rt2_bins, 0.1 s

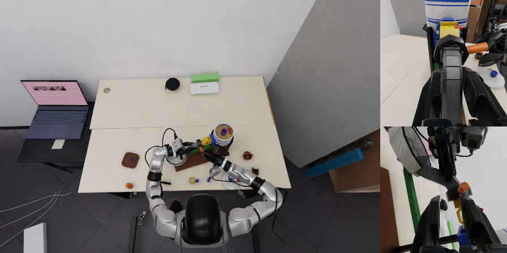R 314 -32 196, 53 85 -1, 30 -17 94, 26. L 354 28 199, 26 -95 -15, -96 -27 2, 22. Camera 20 39 1116, 44 0 -90, -2 -100 -1

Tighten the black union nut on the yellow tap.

0 127 126 128 128 129 128 175 128 128 127 128 128 128 223
